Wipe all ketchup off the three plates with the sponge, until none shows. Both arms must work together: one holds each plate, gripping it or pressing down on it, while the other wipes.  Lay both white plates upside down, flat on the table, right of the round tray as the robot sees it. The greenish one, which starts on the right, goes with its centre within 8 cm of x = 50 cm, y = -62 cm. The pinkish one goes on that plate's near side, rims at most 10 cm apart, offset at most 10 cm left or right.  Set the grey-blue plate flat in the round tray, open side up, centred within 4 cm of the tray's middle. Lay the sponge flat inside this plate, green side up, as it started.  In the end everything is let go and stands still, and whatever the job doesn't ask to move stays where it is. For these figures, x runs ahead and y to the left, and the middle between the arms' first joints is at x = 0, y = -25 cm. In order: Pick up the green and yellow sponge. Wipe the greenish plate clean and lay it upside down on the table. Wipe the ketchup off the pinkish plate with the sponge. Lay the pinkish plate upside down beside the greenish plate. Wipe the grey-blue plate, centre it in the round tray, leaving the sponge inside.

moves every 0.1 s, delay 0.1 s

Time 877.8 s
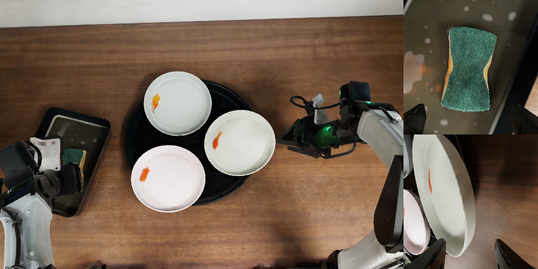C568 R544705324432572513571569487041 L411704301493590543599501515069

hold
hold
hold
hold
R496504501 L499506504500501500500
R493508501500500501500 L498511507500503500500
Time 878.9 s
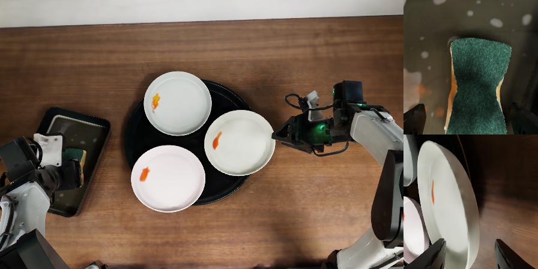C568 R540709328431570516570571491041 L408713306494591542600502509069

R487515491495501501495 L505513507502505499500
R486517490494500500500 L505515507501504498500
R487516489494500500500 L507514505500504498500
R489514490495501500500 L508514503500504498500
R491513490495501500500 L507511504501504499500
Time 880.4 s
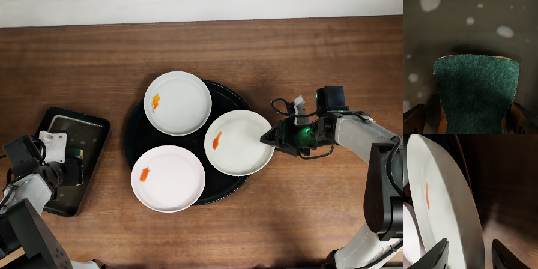C568 R534715327430570515569571490036 L408719311496590544600502505069

R499505495 L505504497
R500503497 L503502498
R500502498 L502501499
R500501498 L502501499
L501501499
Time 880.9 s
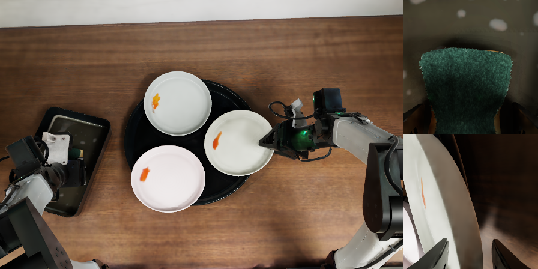C568 R533716326431571514570571488036 L408720310497590543600501505068

L501501499
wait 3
R501501500501500500495 L501501499500500500495
R501501500501500500495 L501501500500500500495
R502501501501500500493 L500501500500500500493
R502500503501500500493 L498500499500499501493
R502500503502500500493 L498500499500499501493
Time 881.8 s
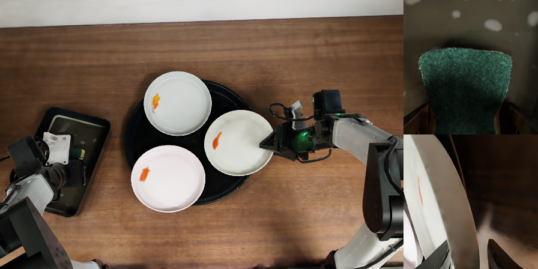C568 R533717325431571513570570487026 L409720310498590544600500504059

R502500503502500500493 L498501499499499501493
R502500503502500500493 L498501499499499501493
R502500503502500500493 L498500499499499501493
R501500502501500500493 L498500499500499500493
R501500501501500500493 L498500499500499500493
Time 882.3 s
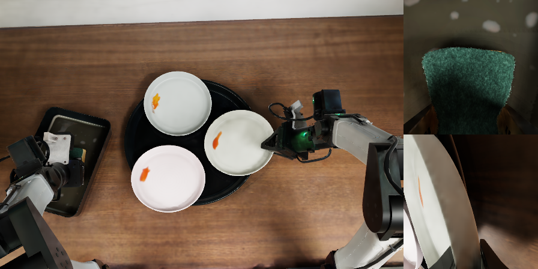C568 R533716326430571513569571488015 L409720311498590544600500504050

R501501501500500500494 L498500499499499500493
R502501500500500499495 L498501499499500500495
R503503500500500498495 L498500499500499501506
R503503500500500498506
R503503500
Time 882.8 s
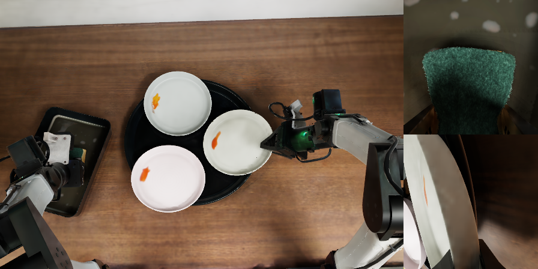C568 R533716326429569514568572488013 L409720311498590544600500504050

R503503500 L499498499
R503503500 L499495499
R503503500 L499484499500502500500
R503503500 L499472500500503500500
R503503500 L499457506503507501500
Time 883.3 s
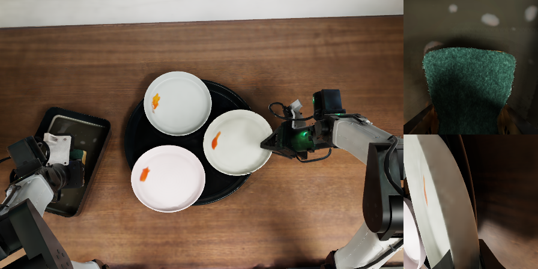C568 R533716326429569514568572489013 L411719307500592539600498504050

R503503500 L498445514507510502500
R503502500 L494446521511510503500
R502502500 L502445524514515502500
R502502500 L513447521513520500500
R502502501 L527453523513525499500
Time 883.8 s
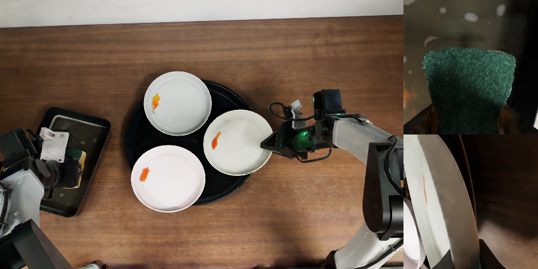C568 R533716326429569514568572489013 L413708306506594534600496493050

R502502500 L535458527515528499500
R502502500 L530467524513522499500
R502502501 L533472522513522498500
R502502500 L538472522513523497500
R502502501 L534473521513521497500
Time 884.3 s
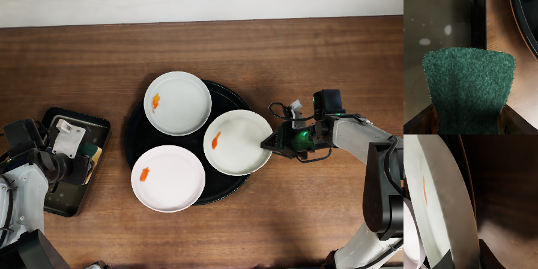C568 R533716326429569514568572489013 L423704309517592535594495468050

R502502501 L537473521513522496500
R502502501 L541473521513523496500
R502501501 L536474520512521496500
R502501500 L538475520511521495500
R502501501 L542476520511523495500
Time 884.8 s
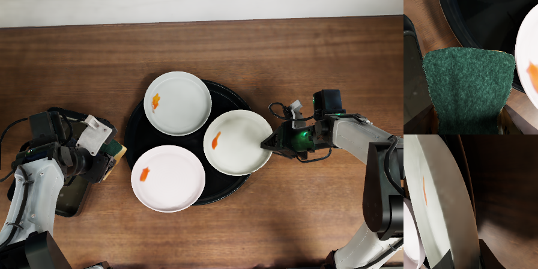C568 R533716326429569513568572489013 L435702312527590534584494446050

R502501501 L538478519510520495500
R502501501 L540480517509521494500
L543480518509523494500
R502501501 L539480517509521494500
L541479516509522493500
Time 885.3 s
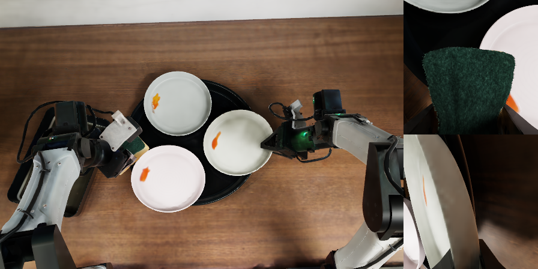C568 R533716326429569514568572489013 L449702315537588528568494427050

L545479516509523492500
L540480516508520492500
L542480515508521492500
L546479515508523492500
L541479515508520492500
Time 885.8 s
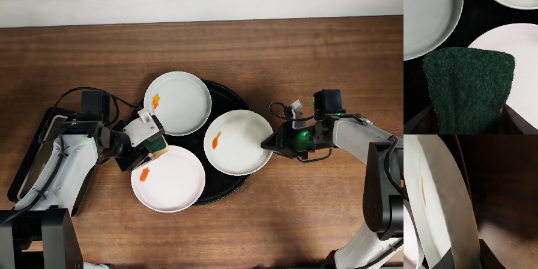C568 R533716326430570514569572489014 L462702318545587519548494413050

L543481514508521492500
L546483514508522491500
L545483513508521491500
L546485512507520491500
L548487513507521491500
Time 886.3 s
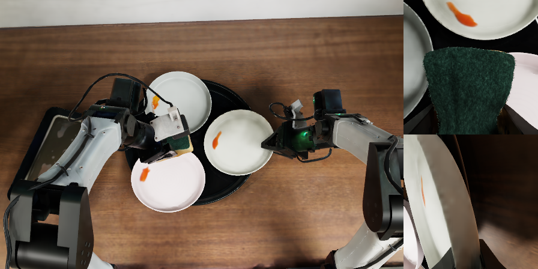C568 R533716326430570514569572489014 L475702321551586509527495404050

L549488513506520491500
L550490511506520490500
L550490511506520490500
L548489511506519490500
L539487509505515491500
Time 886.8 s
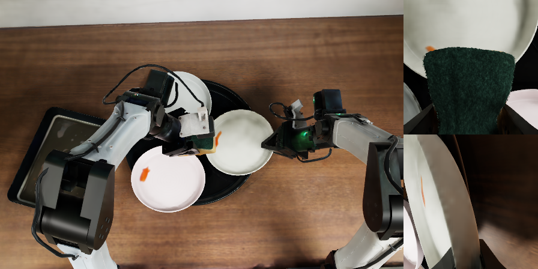C568 R533716326430570514569571489014 L491706325554584498504496400050

L534486508505513491500
L531485509505512491500
L531486508504511491500
L528486507504510491500
L526485506503509491500
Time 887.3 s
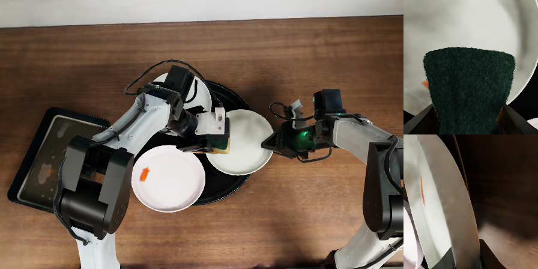C568 R533716326430570514569571489014 L499708326554584493493497400050

L524484506503508491500
L523484506503507491500
L523484505503507491500
L523484505503507491500
L522484505503507491500
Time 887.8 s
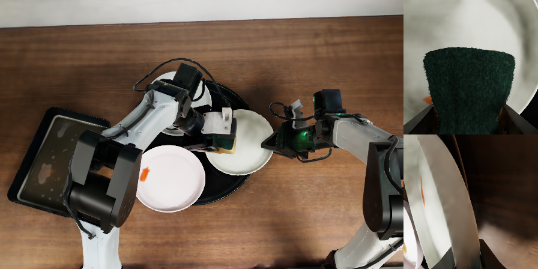C568 R533716326430570514569571489014 L502709327554583491488497401050

L519484504503506491500
L517483504503505491500
L516483504503504491500
L516483504502504491500
L515483504502504491500
L515483504503504492500
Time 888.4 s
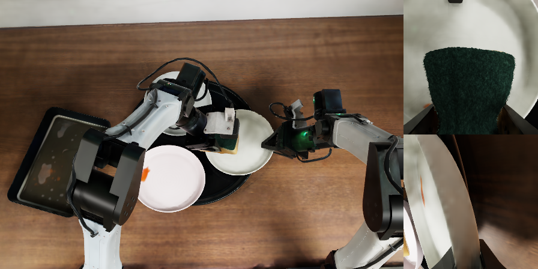C568 R533716326430570514569571489014 L504709328556583490486498401050

L513485502502503493500
L509489501501502495500
L505493501501501497500
L502496501
L500498500
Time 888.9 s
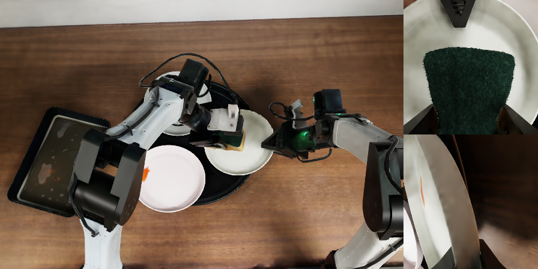C568 R533716326430570514569571489014 L507706328560579490483500402050

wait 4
L503503500
L506507500500498500500
L513516498500497500500
L515527494497494501500
L510536489493494503500
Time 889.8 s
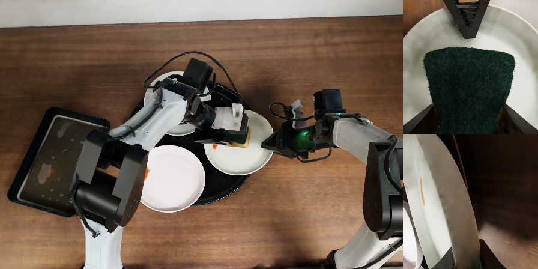C568 R533716326430570514569571489014 L512706330564577495483508402050

L503541487491494505500
L496538494493498505500
L492532498495503505500
L493524506498509504500
L495515514501514503500
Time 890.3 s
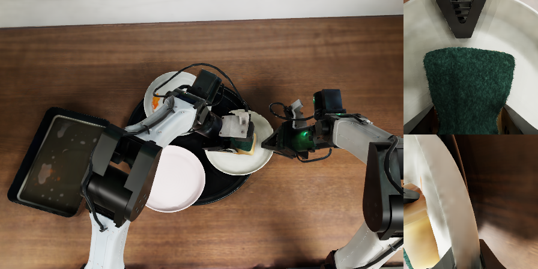C568 R533716326430570514569571489014 L514716328560579488481500402050

L500507519505516500500
L500506520506516499500
L497507512504509499500
L493509505501502499500
L489510494497493500500
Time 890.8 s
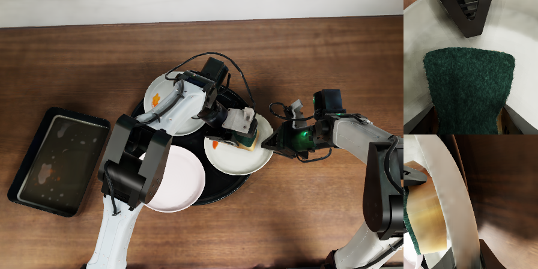C568 R533716326430570514569571489014 L517716334558580483464506407050

L487512487495486501500
L485510480492482502500
L486511476489480504500
L487511484490487505500
L488511491492493506500
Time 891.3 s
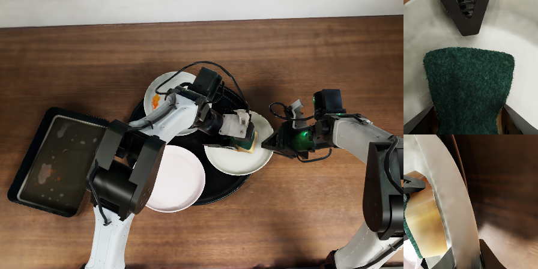C568 R533716326430570514569571489014 L515716330563577492479506402050

L492511501496503505500
L494511509499510504500
L499509517503514502500
L502508518505516501500
L499500513504512500500
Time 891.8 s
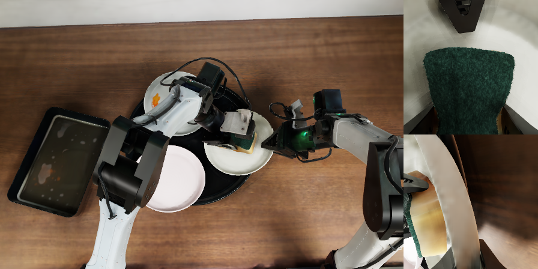C568 R533716326430570514569571489014 L516716333559579483468503405050

L496493508503507500500
L490478502501501500500
L485467499500496500500
L484462500500494500500
L484458502502493499500
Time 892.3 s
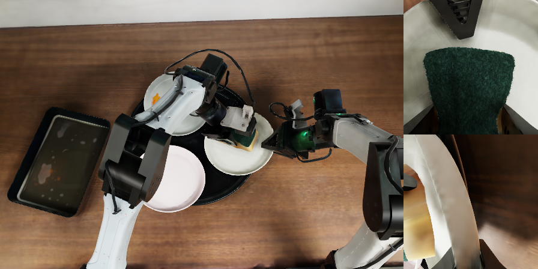C568 R533716326430570514569571489014 L515709333558579480463504407050

L487473501500494500500
L489488500498495501500
L490498499497495501500
L491499500497496501500
L490499498497496501500
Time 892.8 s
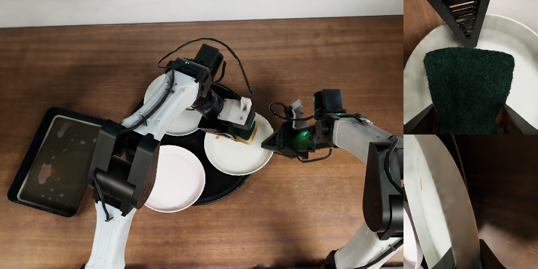C568 R533716326430570514569571489014 L514703334559579483465507407050

L490499499497496501500
L492499498497497501500
L495497499
L499497499
L500498499
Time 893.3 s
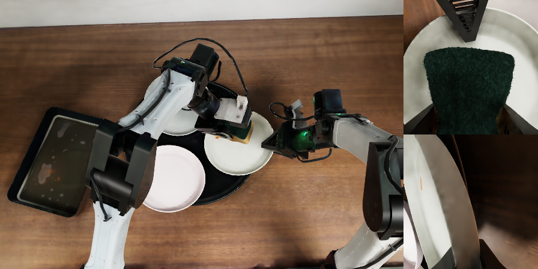C568 R533716326430570514569571489014 L511703334559579483468504405050

hold
hold
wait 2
L501508496500496500500
L503516491499492500500
L505525486497487501500
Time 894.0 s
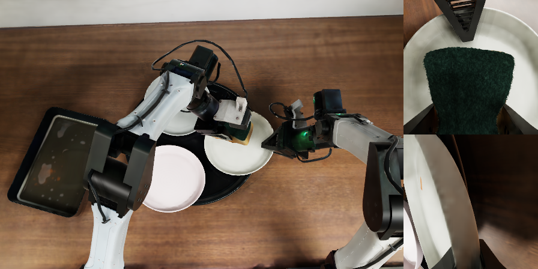C568 R533716326430570514569571489014 L511705332560579486471505404050

L507531482495483501500
L507530483494485502500
L506528485494489503500
L504520497497496503500
L503515504500502503500
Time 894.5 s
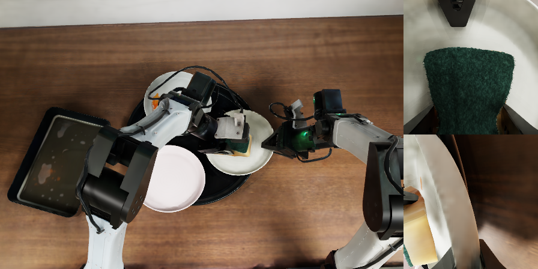C568 R533716326430570514569571489014 L511715327562578492487500401050

L503513512503510502500
L503513519505516501500
L507513523507520500500
L509511525508522499500
L508510519507516498500
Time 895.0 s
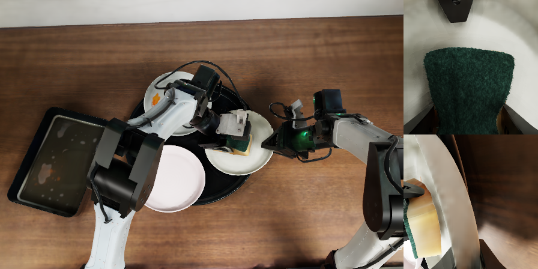C568 R533716326430570514569571489014 L513716331558580482472499404050

L506511512507510497500
L500513499502499499500
L496515491499491500500
L495512483496485501500
L496511478493482503500
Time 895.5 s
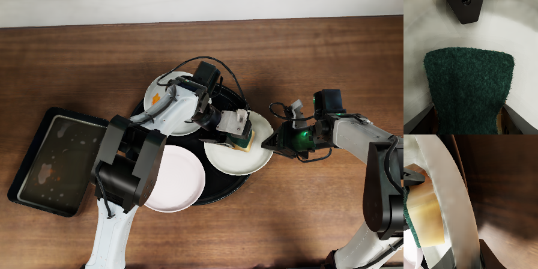C568 R533716326430570514569571489014 L513717332562578489473507404050

L497511485493487504500
L498511492494493504500
L502511504499504504500
L503511511502511503500
L508511520505517502500
